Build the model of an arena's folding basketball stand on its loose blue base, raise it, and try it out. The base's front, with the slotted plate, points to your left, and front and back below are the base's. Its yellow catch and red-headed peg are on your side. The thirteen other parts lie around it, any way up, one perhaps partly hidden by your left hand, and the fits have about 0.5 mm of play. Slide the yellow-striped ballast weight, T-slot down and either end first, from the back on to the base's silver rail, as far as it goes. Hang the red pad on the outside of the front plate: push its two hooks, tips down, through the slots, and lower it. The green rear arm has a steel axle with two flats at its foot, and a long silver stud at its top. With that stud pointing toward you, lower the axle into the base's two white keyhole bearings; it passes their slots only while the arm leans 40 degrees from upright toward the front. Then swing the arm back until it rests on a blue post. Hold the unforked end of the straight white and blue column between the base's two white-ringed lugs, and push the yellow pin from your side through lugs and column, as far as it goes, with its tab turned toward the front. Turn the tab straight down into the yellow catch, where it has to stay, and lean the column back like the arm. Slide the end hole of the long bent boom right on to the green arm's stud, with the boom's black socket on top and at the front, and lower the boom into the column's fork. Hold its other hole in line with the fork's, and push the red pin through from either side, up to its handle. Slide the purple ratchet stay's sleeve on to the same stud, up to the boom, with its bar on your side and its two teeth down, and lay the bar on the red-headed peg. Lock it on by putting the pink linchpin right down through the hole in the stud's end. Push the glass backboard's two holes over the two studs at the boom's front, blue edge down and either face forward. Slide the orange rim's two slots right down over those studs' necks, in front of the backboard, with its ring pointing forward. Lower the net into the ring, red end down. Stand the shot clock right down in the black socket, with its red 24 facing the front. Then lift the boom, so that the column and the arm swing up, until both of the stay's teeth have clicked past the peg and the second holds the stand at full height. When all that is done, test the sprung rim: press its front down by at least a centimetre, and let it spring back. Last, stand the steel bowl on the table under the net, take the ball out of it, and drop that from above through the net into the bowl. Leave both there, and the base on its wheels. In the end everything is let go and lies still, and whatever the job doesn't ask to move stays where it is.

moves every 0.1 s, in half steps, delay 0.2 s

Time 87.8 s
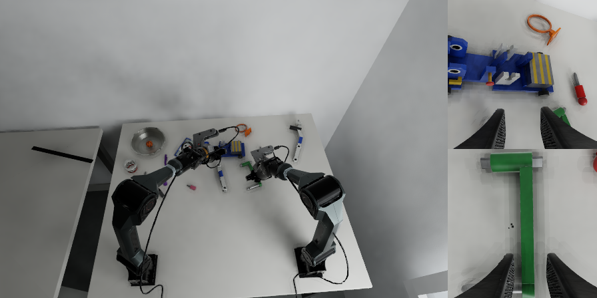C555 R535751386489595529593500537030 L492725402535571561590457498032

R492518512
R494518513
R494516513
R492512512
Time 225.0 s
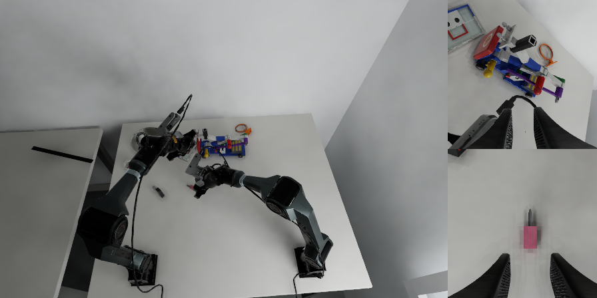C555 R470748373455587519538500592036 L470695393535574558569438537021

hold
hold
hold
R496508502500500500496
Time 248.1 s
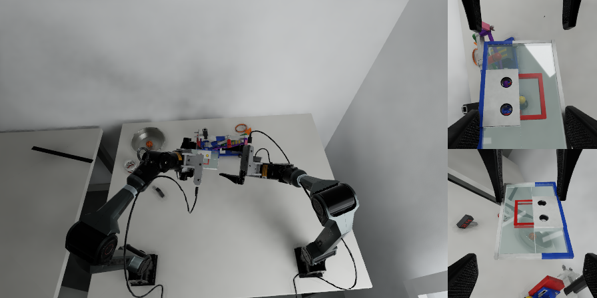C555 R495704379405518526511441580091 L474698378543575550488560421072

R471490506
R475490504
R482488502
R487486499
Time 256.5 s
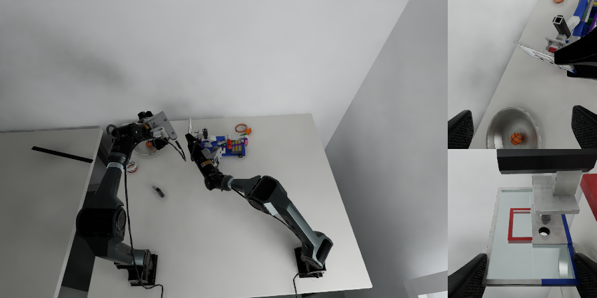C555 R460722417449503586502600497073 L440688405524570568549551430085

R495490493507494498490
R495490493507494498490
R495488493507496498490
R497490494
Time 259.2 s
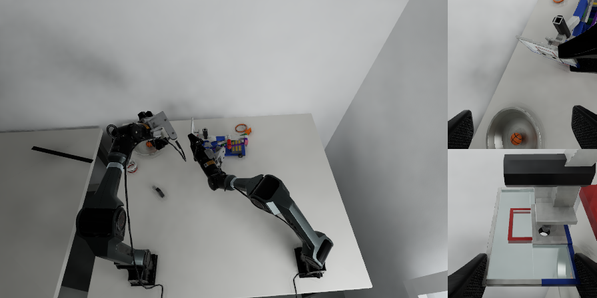C555 R462720417447502585504600500073 L440688405524570568549551430085

R513502501
R513500501
R508500500
R504500501
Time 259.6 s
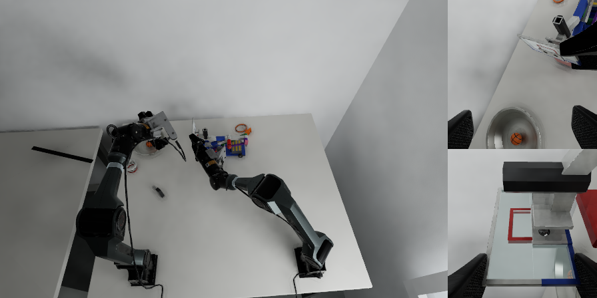C555 R463721417447503585505600500073 L440688405524570568549551430085

hold
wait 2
R507500501
R513502501
R516502501500500500490
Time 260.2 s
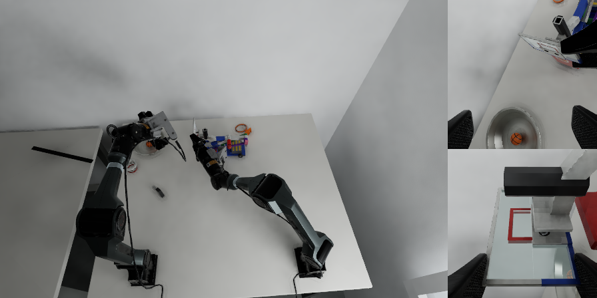C555 R464721417447503584504600499073 L440688405524570568549551430085

R517500502
R518498500
R516500501
R510500501
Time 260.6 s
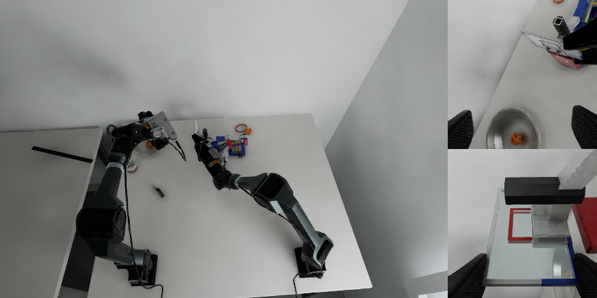C555 R466721417446504584505600499073 L440688405524570568549551430085

R506500503
R506500503
R506500503
R506500503
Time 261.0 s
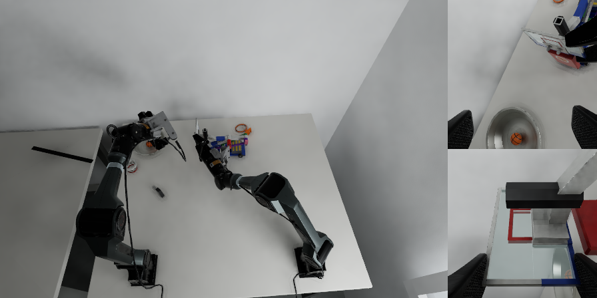C555 R467721416446503584505600499073 L440688405524570568549551430085

R506500503
R504500504
R504502504
R503502503
R503502503
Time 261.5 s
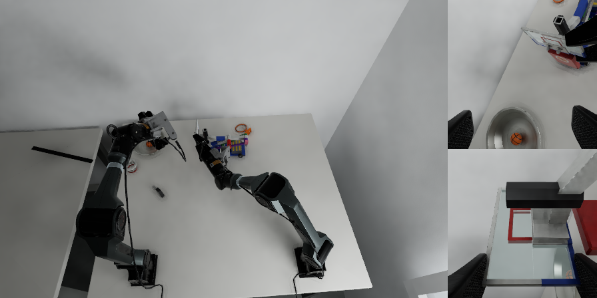C555 R467720416446503584504600500073 L440688405524570568549551430085

R503502503
R503502503
R503502503
R503502503
hold
hold
hold
hold
hold
R500502500
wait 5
R499502499500500500520
R499502499499500499520
R499502499499500499517
R491504495
R487502491
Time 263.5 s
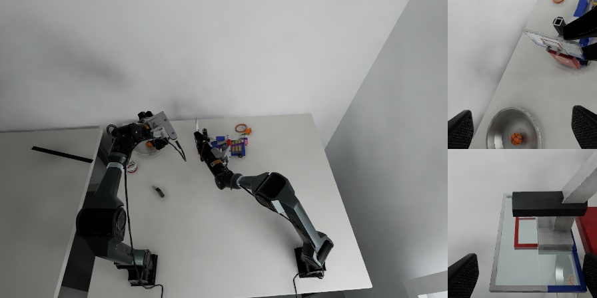C555 R469720417448502585504600500091 L440688405524570568549551430085

R487502491
R487504491
R488502492
R490500493
R493498496
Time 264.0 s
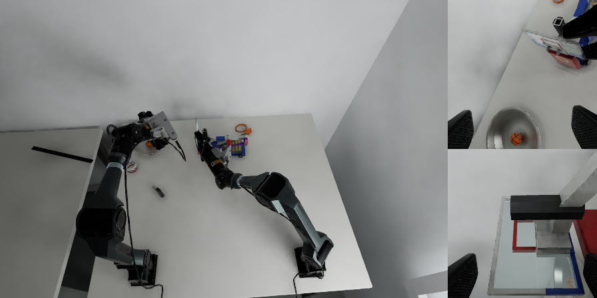C555 R468721417448503585505600499092 L440688405524570568549551430085

R497498497
hold
hold
hold
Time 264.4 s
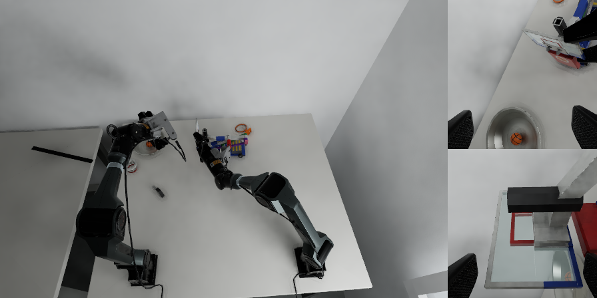C555 R467721417447504585505600499092 L440688405524570568549551430085

R510498482
R521498462
R548478465509498487500
R568454481519500476500
R589426505531500460500
R611410530538502448500
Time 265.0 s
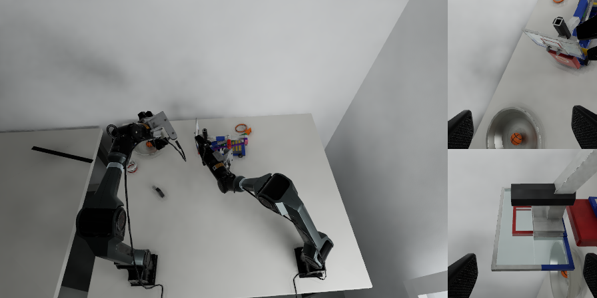C555 R471719412445505584508600500092 L440688405524570568549551430085

R617422546541504440500
R615444555541502434500
R609474564538502432500
R607496572533500430500
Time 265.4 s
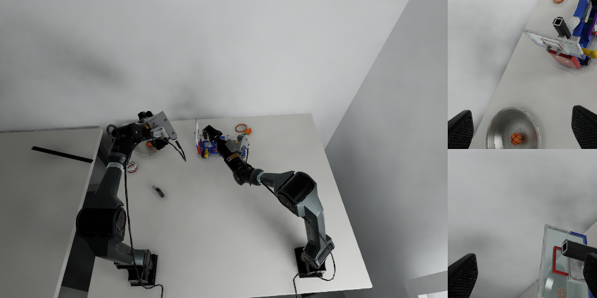C555 R488701417445500583536590524092 L440688405524570568549551430085

R612516579529500429500
R616526586529500429500
R628534588526502429500
R636548588522502428500
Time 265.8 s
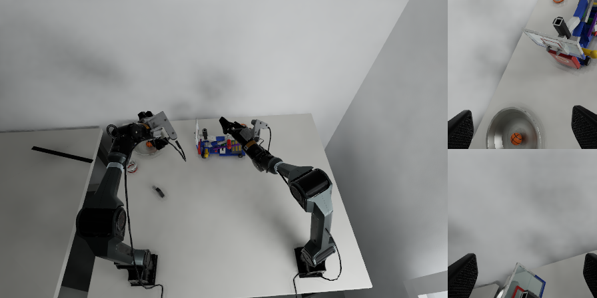C555 R505700428443505582565564541092 L440688405524570568549551430085

R643574583513502429500
R647590579509502427500
R632616568504496430500
R618638561499490435500
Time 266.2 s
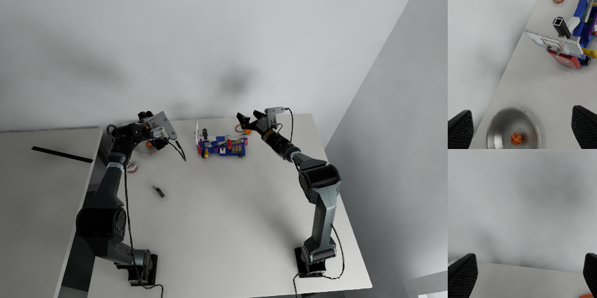C555 R526706441444516581582527551092 L440688405524570568549551430085

R567652539493482451500
R525658523487476467500
R495638509486476482500
R487616502487480491500
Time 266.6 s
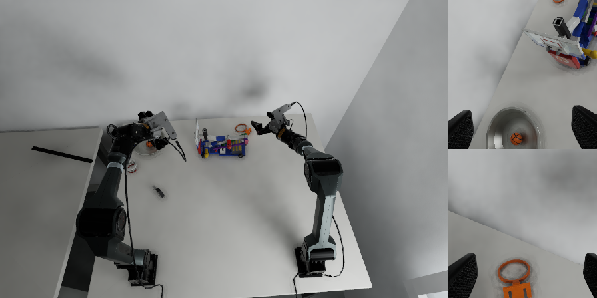C555 R538728446441535573578500563092 L440688405524570568549551430085

R494590503490488496500
R499574507490496499500
R500556518492502503500
R497542527493508505500
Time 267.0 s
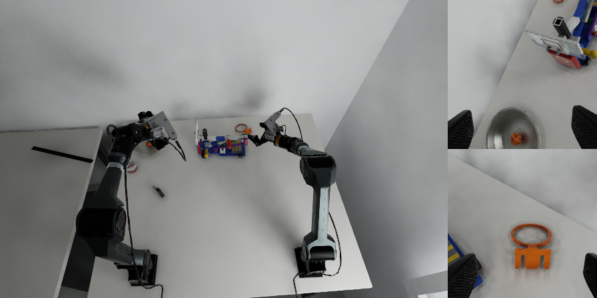C555 R533743444433543560566497575092 L440688405524570568549551430085

R501526525495512506500
R507516519495514506500
R511510515495514506500
R514510515495516506500
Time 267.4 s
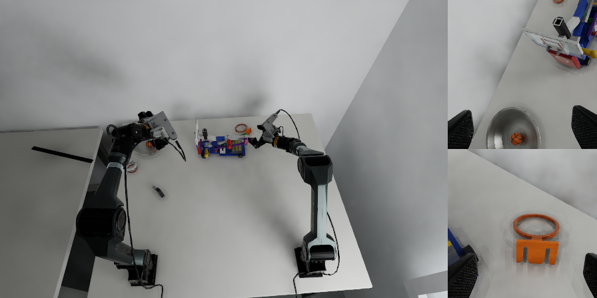C555 R532747445432544558564497577092 L440688405524570568549551430085

R515510516495516506500
R516510518495516506500
R516510515495514506500
R513506512497512506500
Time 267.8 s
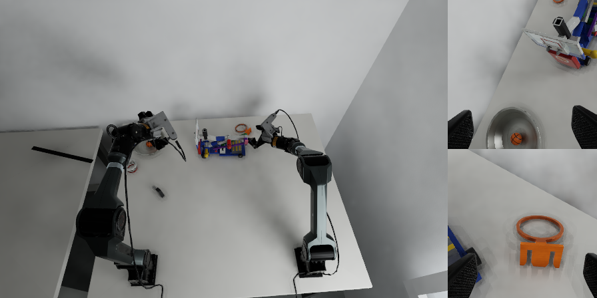C555 R531748446432544558564498577092 L440688405524570568549551430085

R509502508499508504500
R504500504
hold
hold
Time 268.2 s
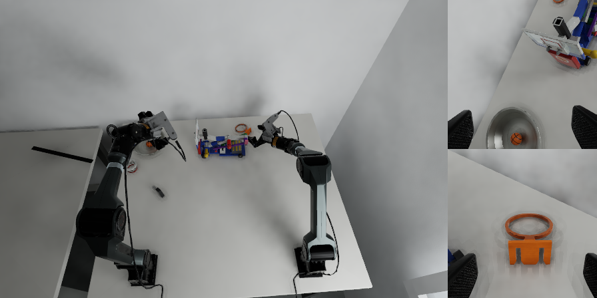C555 R532748447434544561569501573092 L440688405524570568549551430085

hold
hold
hold
hold
